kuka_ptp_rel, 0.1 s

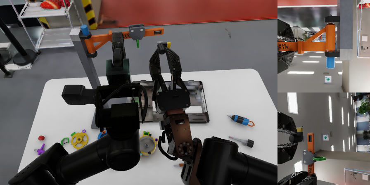R joints -42 -39 59 -131 143 -8 63, 527 -43 480, 93 13 34, -14 99 1, 18. L joints -47 17 -58 -116 72 -60 70, 583 75 485, 100 6 2, -2 -1 100, 20. Camera 144 -2 845, 56 5 -82, 1 -100 -5

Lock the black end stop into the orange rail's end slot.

R: PTP_REL {A1 -0.09, A2 -0.03, A3 0.00, A4 0.02, A5 -0.10, A6 -0.01, A7 0.01}
R: GRIP(0.0)
L: GRIP(0.0)
